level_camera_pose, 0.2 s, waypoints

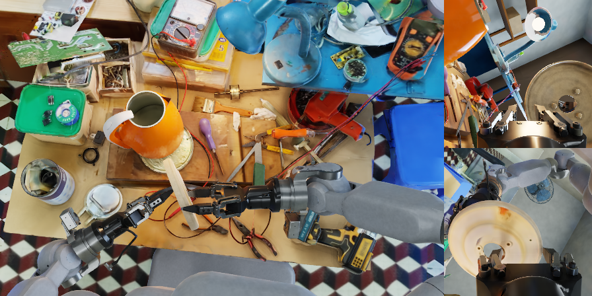R -73 976 166, -100 -5 -6, 8 -82 -57, 66. L -120 1091 210, 84 -11 53, 13 -91 -40, 28. Camera 1302, 0 96 27, 100 0 0
R482744291400495494508418443066 L470773302584489553513409460028

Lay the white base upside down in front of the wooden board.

R482744291400495494508418443025 L471772303584489553513410459028
